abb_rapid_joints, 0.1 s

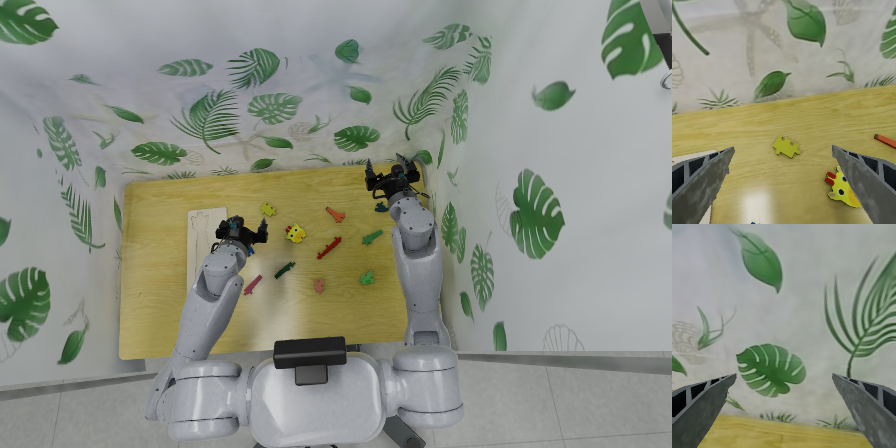R joints -82 -76 90 -117 20 50 -1, 556 -199 315, 95 14 -28, 14 -99 -3, 78. L joints 98 -56 -81 -127 -51 53 29, 451 198 187, 79 -10 -60, -15 -99 -2, 78. Camera 64 -46 1191, 33 -1 -94, -7 -100 -1
T_ROB_R: MoveAbsJ [-81.5,-75.6,90.5,-116.6,19.5,50.2,-0.6], vmax, fine, tool0;
T_ROB_R: g_MoveTo 78.4;
T_ROB_L: MoveAbsJ [97.7,-55.6,-81.3,-126.7,-51.0,52.9,29.4], vmax, fine, tool0;
T_ROB_L: g_MoveTo 78.4;

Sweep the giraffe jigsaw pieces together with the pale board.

T_ROB_L: MoveAbsJ [96.6,-53.4,-83.6,-126.1,-54.5,57.7,28.0], vmax, fine, tool0;
T_ROB_L: g_MoveTo 58.2;
